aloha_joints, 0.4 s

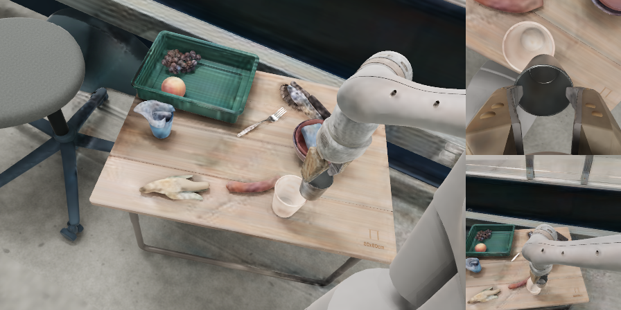R joints -20 22 69 107 -23 64 31, 386 -20 202, 0 -1 -100, 49 -87 1, 65. Camera -64 182 859, 57 -1 -82, 16 -98 12
[-0.343, 0.385, 1.212, 1.869, -0.398, 1.122, 0.538, 0.43]

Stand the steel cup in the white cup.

[-0.286, 0.406, 1.215, 1.861, -0.420, 1.126, 0.598, 0.16]
